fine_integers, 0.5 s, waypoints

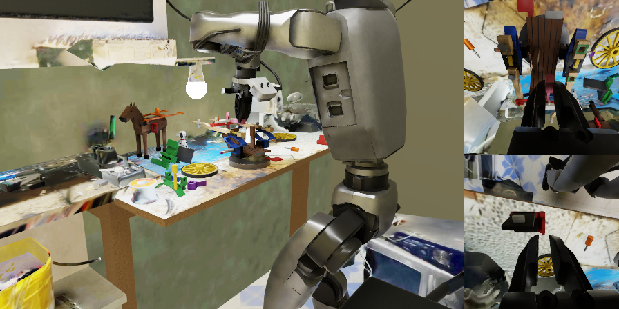R 168 -255 64, 0 4 -100, -19 98 4, 14. L 245 36 115, 12 -2 -99, 15 99 0, 10. Camera -363 749 302, 64 -71 -29, -74 -67 0
16837,-25524,6445,-2935,31183,685,1360,24464,3642,11455,2217,30092,-162,970

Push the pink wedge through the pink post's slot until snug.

16839,-25504,6442,-2949,31193,680,1500,25155,2736,12117,2592,29821,-286,0
